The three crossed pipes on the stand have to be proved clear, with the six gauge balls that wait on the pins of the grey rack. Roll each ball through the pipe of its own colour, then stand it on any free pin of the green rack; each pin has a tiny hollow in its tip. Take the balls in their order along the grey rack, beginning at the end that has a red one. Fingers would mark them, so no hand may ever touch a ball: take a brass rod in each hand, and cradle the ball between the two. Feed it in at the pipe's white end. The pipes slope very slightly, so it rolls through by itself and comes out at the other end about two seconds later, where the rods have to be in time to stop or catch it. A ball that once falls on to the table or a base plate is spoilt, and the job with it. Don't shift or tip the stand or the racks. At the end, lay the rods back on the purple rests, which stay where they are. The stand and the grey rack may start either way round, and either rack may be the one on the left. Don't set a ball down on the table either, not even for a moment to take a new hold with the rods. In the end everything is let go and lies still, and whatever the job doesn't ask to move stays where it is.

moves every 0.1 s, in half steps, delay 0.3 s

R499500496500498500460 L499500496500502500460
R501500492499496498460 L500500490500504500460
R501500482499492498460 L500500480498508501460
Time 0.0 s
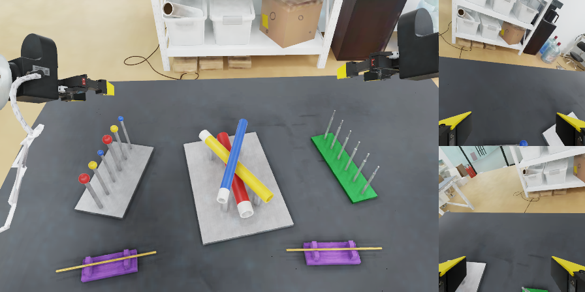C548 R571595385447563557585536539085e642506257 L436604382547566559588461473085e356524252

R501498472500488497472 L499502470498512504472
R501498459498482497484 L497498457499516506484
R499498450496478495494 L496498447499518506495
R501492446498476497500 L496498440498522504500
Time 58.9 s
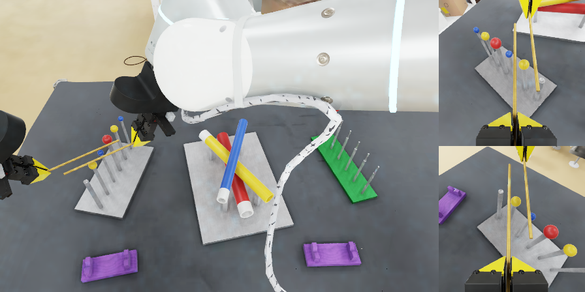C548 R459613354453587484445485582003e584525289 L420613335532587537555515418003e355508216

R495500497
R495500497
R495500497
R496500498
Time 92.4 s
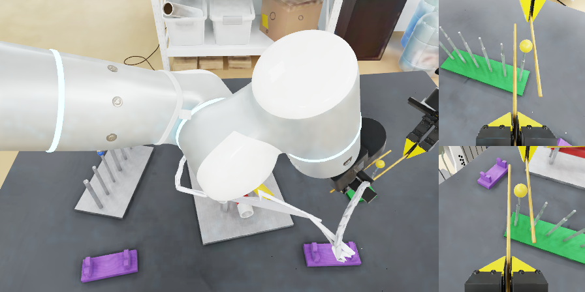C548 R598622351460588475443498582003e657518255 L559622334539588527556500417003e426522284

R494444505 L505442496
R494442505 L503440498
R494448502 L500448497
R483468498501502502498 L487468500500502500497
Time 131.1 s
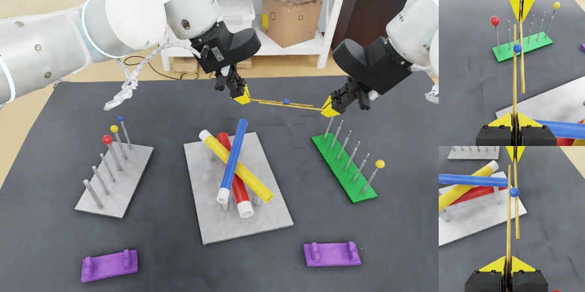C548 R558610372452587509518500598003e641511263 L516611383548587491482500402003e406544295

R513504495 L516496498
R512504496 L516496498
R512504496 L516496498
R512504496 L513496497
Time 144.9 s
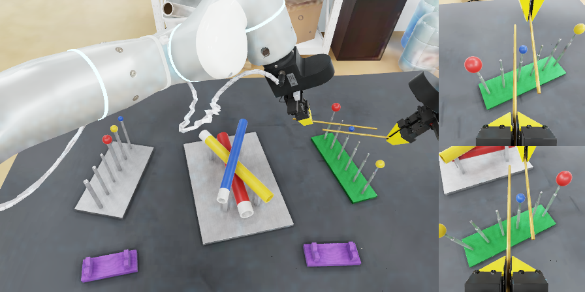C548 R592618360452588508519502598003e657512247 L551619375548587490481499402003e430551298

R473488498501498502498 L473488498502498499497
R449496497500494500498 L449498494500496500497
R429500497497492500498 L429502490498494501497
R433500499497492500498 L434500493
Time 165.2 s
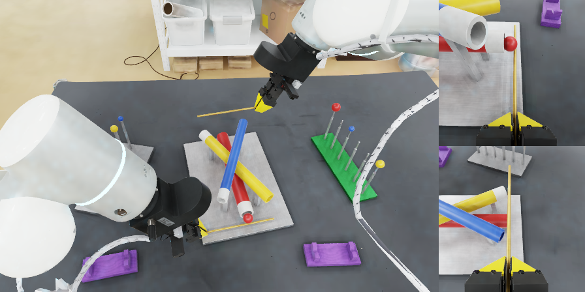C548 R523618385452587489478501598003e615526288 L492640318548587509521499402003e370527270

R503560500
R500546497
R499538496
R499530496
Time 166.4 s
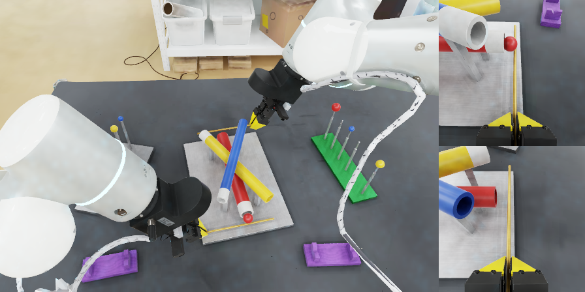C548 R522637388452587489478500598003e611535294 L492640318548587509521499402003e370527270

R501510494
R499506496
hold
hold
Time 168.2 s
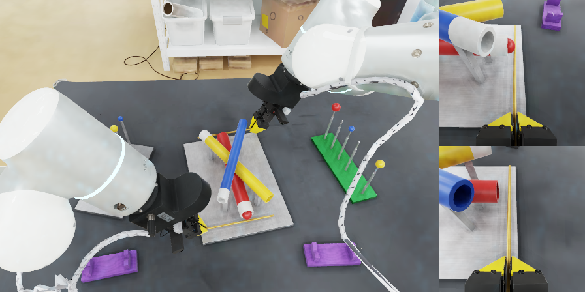C548 R522639387452587489478500598003e611535295 L492638319548587509521499402003e370527270

L501470494
L502444496
L502428499
L502434503
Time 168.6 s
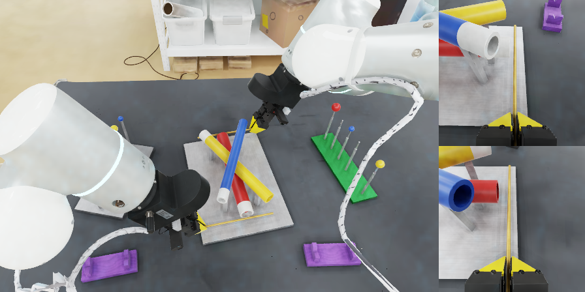C548 R522639387452587489478500598003e611535295 L492636319548587509521498402003e369526268

L502436509
L499434511
L495448532
L493470549
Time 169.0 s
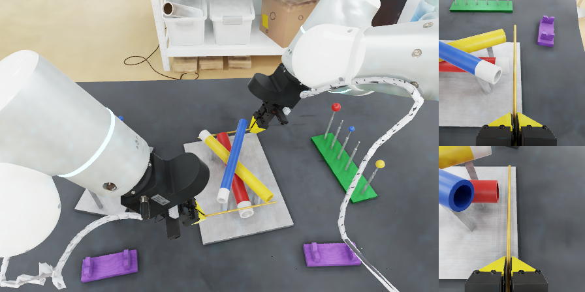C548 R522639387452587489478500598003e611535295 L492625319548587508521498402003e368520262

L488490565503498500497
L486498572
L485502575
L485502578
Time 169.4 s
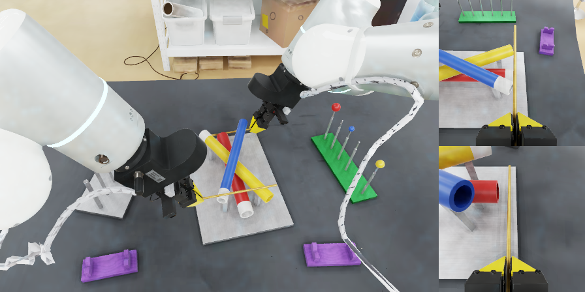C548 R522639387452587489478500598003e611535295 L491617324548587509520499402003e368518259

L485502578
L485500578
L486502577
L486502577
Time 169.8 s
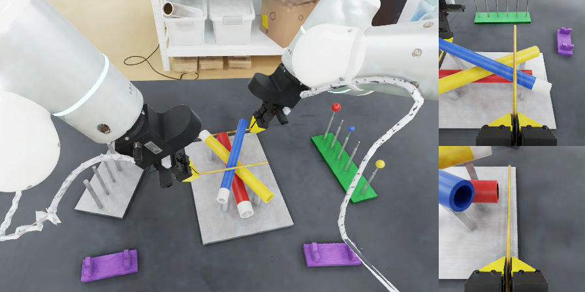C548 R522639387452587489478500598003e611535295 L488617338548587509520499402003e369521263

L486502577
L485502578
L486502580
L486502580
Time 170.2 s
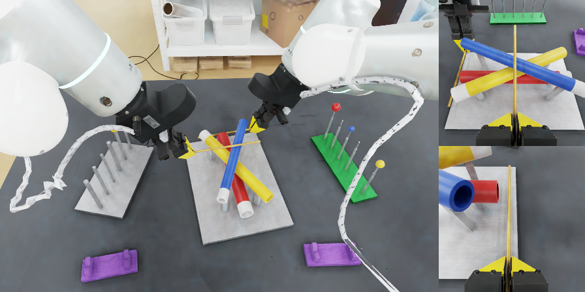C548 R522639387452587489478500598003e611535295 L486617351548587509520499402003e371524268

L485502578
L485502578
L485502575
L487502574
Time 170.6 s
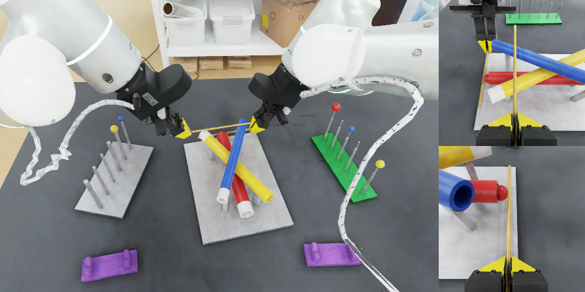C548 R522639387452587489478500598003e611535295 L483617365548587509520499402003e373529273

L488508563
L491514550
L494532528
L497546512
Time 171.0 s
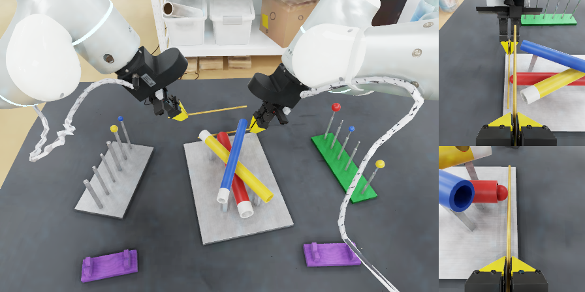C548 R522639387452587489478500598003e611535295 L481617378548587509521499402003e377533279

L497562502
L497564500
L496552498
L498544497
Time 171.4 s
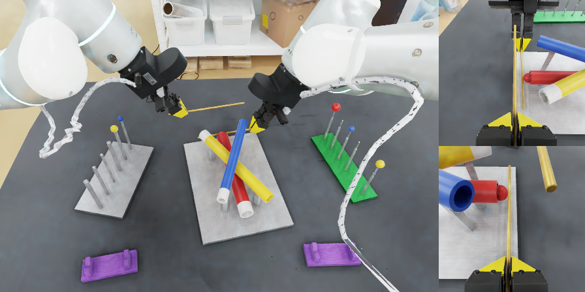C548 R522639387452587489478500598003e611535295 L480622383548587510521500402003e378537282

L499538498
L499536498
L498532497
L499526498
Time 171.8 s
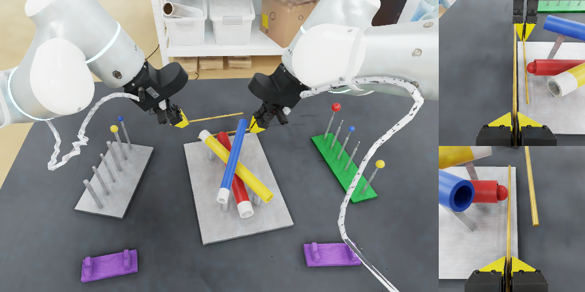C548 R522639387452587489478500598003e611535295 L480630383548587510521500402003e379541284

L497522500
L499520498
L498518497
L498518497
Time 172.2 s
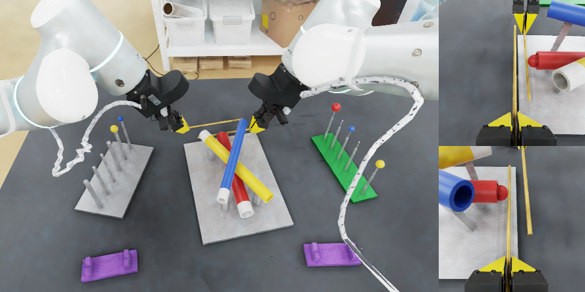C548 R522639387452587489478500598003e611535295 L480634383548587510521499402003e379543285

L498518494
L501516494
L501512494
L500510497
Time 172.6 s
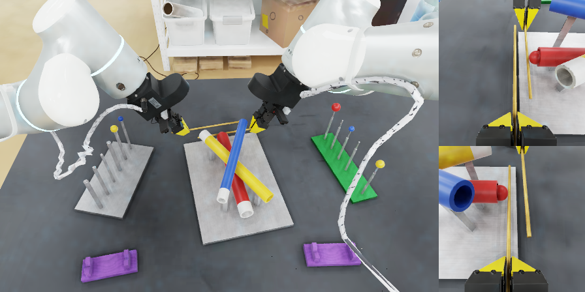C548 R522639387452587489478500598003e611535295 L480636383548587510522500402003e379544286

L499508498
L499508498
L498508497
L499506498
hold
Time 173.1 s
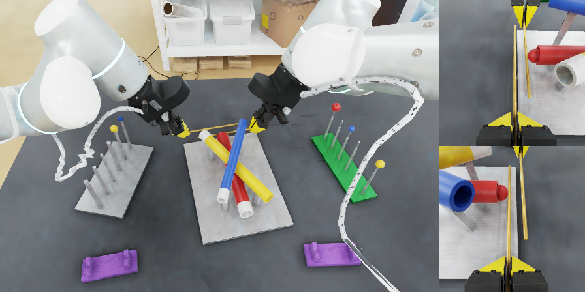C548 R522639387452587489478500598003e611535295 L480637383548587510521499402003e379544286

hold
hold
hold
R500502500
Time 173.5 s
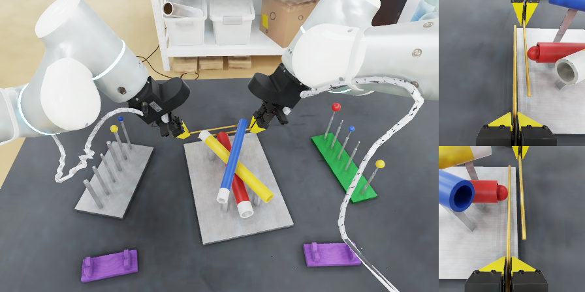C548 R522639387452587489478500598003e611535295 L480638382548587510521499402003e379545286

hold
R502506499 L500504497
R500510497 L500506497
R502512493 L502508493
R504512492 L503508490
R505510493 L501508492
R508508497 L502508493
R506506495 L501508494
R506506495 L502508493
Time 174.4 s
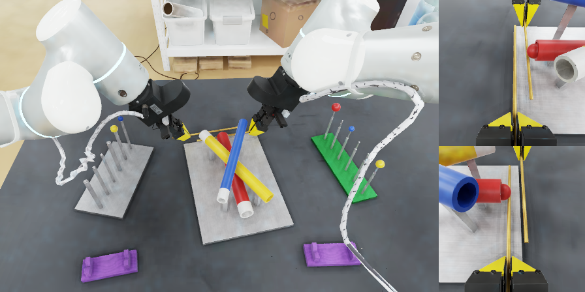C548 R522640386452587489478500598003e611535295 L480639382548587510521500402003e378545286

R506504495 L502508493
R506502501 L502506496
R504502502 L500504497
R504502502
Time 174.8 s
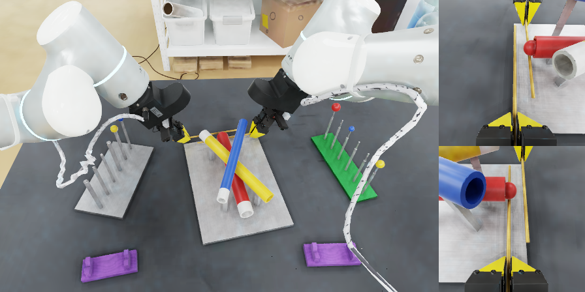C548 R522641385452587489478500598003e611535294 L480641381548587510521500402003e378545286

R504502502
R504502502
hold
hold
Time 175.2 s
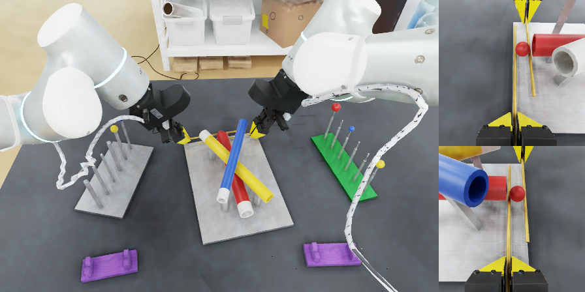C548 R523641385452587489478500598003e612535294 L480641381548587510521499402003e378546286

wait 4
R497500502 L502498503
R497498505 L504496505
R496488508 L503484510
R496478511 L501472514
R500460510 L507454515
R502446509 L511442511
R510430503 L520426510
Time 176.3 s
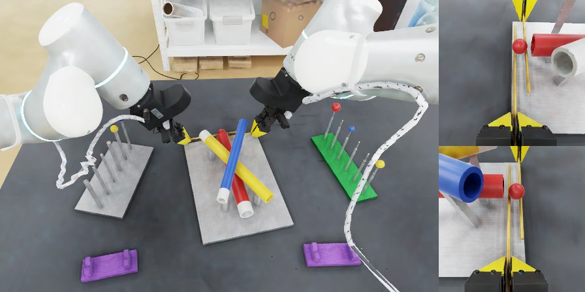C548 R523640386453587489478501598003e612535294 L480641381547588509521499402003e379545286

R516420500 L525416506
R523416497 L532410505
R528416496 L535410503
R533422494 L541416501
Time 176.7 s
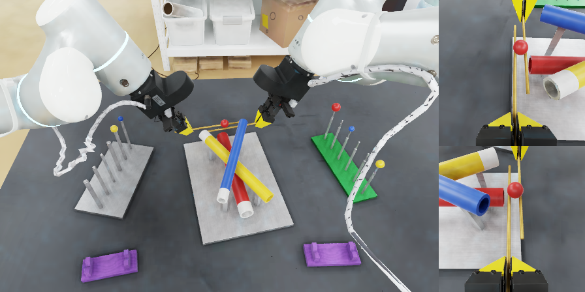C548 R526631386453588488478501598003e614531292 L483632381547588508521498402003e380541285

R536426494 L544422501
R539444495 L547440499
R541458494 L548454496
R542478492 L546474494
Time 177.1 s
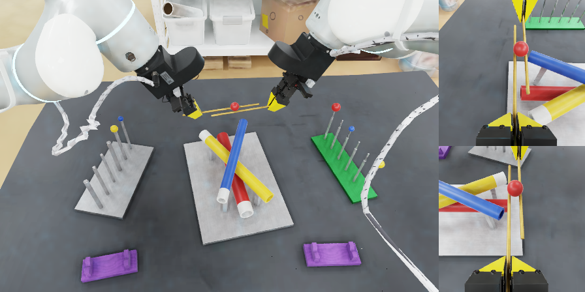C548 R533617386453587489478501598003e619525287 L490617380547588509521498402003e383535283

R544492491 L548486496
R545500493 L548494496
R544502491 L546496497
R545500493 L546496497
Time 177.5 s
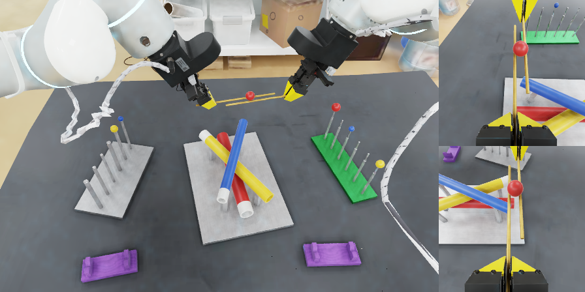C548 R541610385452587489478500598003e625522283 L498611379548587510522499402003e387532284

R545500493 L546496497
R543500494 L546496497
R543500494 L546496497
R545500493 L546496497
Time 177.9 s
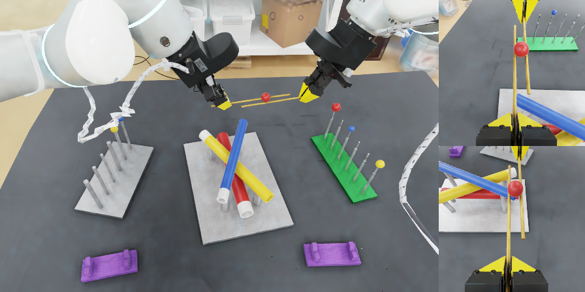C548 R549610383452587489478500598003e630522280 L506610378548587509522499402003e392533286

R546500494 L548496496
R546502494 L548496496
R543502494 L548496496
R543500494 L546496497
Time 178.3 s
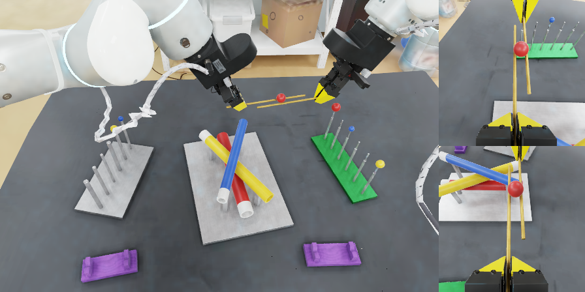C548 R557610382452587489478500598003e634521277 L514610377548587509522499402003e397533288

R543500494 L546496497
R545500493 L546496497
R545500493 L546496497
R545500493 L548496496
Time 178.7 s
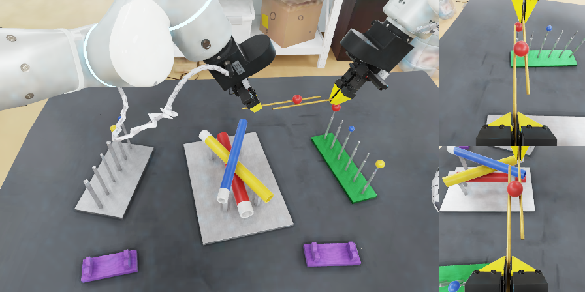C548 R565610381452587489478500598003e638521275 L523610376548587509522499402003e403534289

R545500495 L548496496
R543502494 L548496496
R543502494 L546496497
R545500493 L546496497
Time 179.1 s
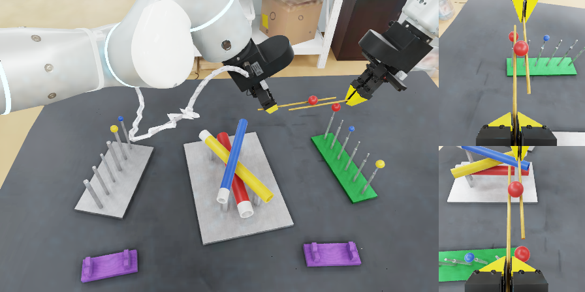C548 R574610380452587489478500598003e642520272 L531610375548587509522499402003e408535291

R545500493 L546496497
R542500495 L543498497
R538502493 L540498496
R532510495 L533506497
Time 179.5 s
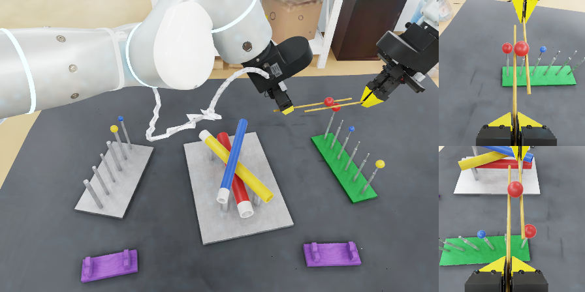C548 R582610379452587489478500598003e645520270 L539610374548587509522499402003e414536292

R528518496 L529514498
R516528495 L518524501
R509530495 L511526501
R505526496 L505524503
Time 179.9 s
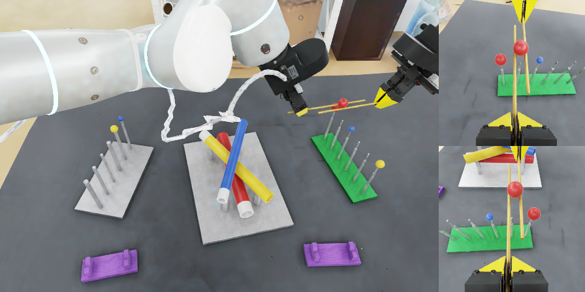C548 R589611378452587489478500598003e648521268 L546611373548587510521499402003e419537293

R502522496 L501520504
R500520497 L500516503
R498518497 L501512502
R496516498 L501512502
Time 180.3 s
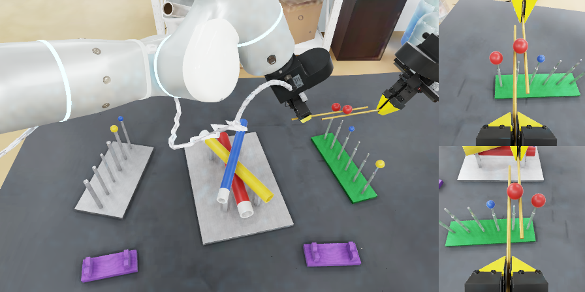C548 R591616378452587490479500598003e649522268 L548616373548587510521499402003e421539294

R496514498 L502512499
R497512500 L500512500
R500510500 L498508501
R498506501 L498506501
